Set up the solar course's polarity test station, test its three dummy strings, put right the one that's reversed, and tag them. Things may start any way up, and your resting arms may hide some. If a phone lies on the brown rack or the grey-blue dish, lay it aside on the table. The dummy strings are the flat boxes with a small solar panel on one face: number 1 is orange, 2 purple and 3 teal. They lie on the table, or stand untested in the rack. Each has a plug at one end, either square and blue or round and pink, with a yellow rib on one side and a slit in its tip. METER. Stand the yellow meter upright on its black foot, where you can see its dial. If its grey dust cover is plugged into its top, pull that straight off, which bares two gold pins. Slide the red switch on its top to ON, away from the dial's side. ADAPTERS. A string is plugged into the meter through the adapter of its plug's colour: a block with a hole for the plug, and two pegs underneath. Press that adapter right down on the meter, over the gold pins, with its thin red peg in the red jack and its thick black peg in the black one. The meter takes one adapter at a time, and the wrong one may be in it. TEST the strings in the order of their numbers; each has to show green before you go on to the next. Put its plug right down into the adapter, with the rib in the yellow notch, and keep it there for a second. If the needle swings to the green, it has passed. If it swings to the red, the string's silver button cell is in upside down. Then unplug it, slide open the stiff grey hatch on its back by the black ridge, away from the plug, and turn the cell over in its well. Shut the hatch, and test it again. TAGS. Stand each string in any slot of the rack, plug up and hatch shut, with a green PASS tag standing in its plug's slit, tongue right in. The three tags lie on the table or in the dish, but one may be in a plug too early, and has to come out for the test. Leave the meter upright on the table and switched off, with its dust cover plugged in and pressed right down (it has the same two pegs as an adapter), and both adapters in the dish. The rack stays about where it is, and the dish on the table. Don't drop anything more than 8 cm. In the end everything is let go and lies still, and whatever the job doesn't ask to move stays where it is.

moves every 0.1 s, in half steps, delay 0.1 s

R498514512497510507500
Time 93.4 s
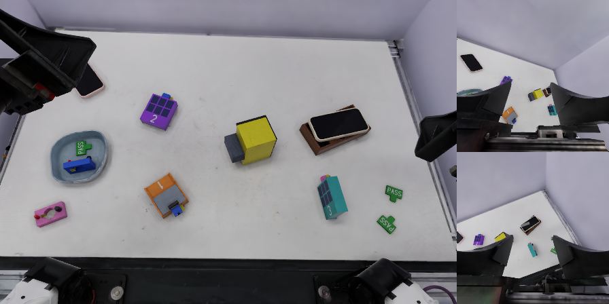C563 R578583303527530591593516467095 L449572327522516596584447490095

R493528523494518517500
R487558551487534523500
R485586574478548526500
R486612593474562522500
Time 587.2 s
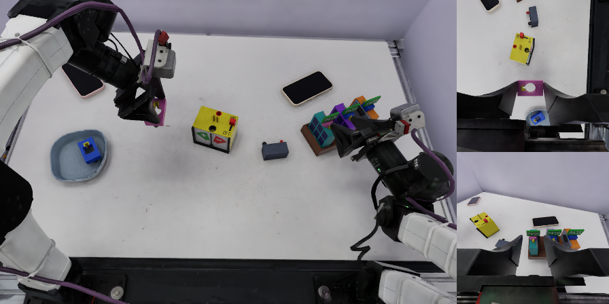C563 R566637340461500592592503539052 L466632341567574503501503400061

L339524478507462503490
L343526480512462502490
L343530480514464503490
L347540481514464503490
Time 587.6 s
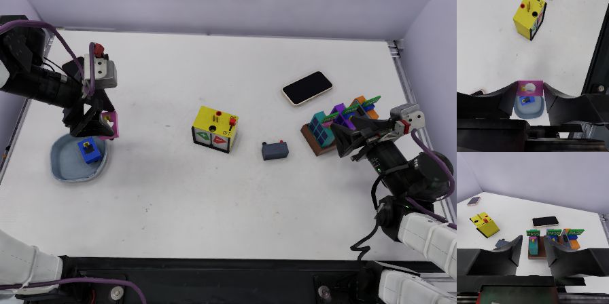C563 R566637340461500592592503539052 L440638336564575518525502403061

L348548484513466505490
L368560489511470504490
L386566491509474504490
L427568496507484503490
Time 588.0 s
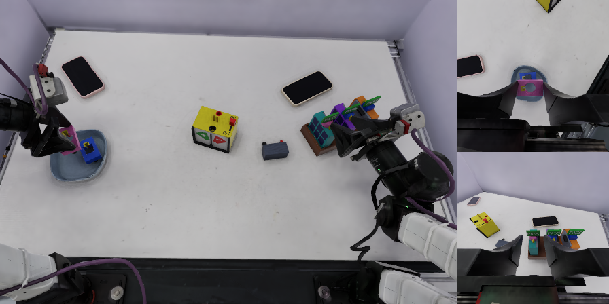C563 R566637340461500592592503539052 L416647332558574533546504411061

L455570500502490501490
L483560500498498499490
L494548498496500499490
L499530497
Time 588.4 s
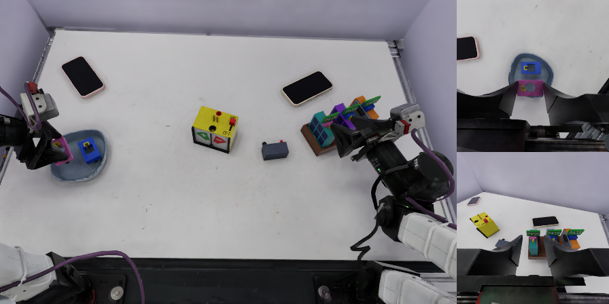C563 R566637340461500592592503539052 L410656331556574537552504414061

L499518497
L498510499
L498508499
L499508497
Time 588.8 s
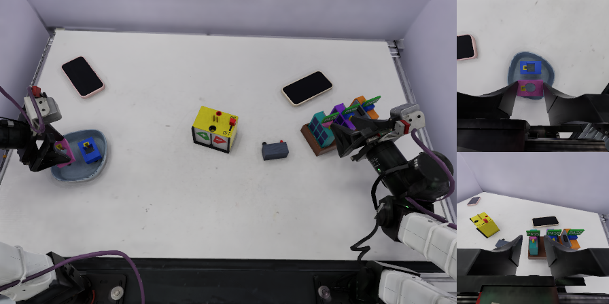C563 R566637340461500592592503539052 L410658331556574537551504414061

L499506497
L499504497
hold
hold
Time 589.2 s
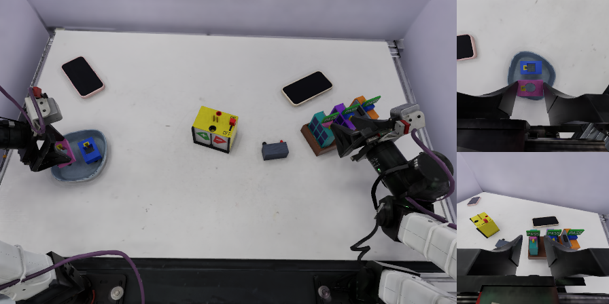C563 R566637340461500592592503539052 L409659331556574537551504414061

hold
L497514503502500501490
L493526508506500502490
L493540506
L496546505
L497536503502498501490
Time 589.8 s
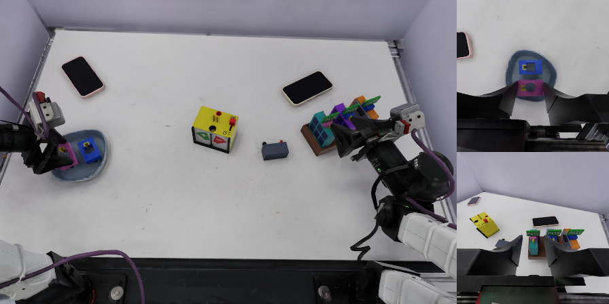C563 R566637340461500592592503539052 L409663331556574537551504414061

L499528502
L499514504
L499506504
L498500506
